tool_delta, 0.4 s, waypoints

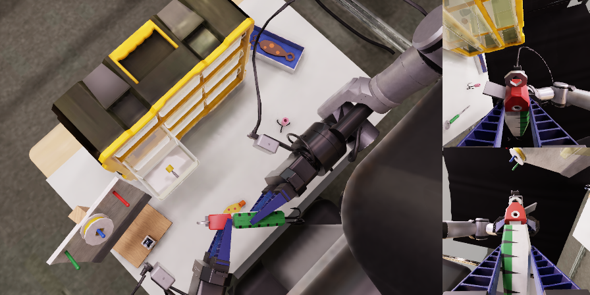R 56 764 14, -75 -11 -65, -21 98 7, 42. L 8 755 5, 22 -1 98, 21 -98 -6, 35. Camera 1016, 0 98 19, 100 0 0

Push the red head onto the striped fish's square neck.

R500500500500500500458 L493500502500500500465
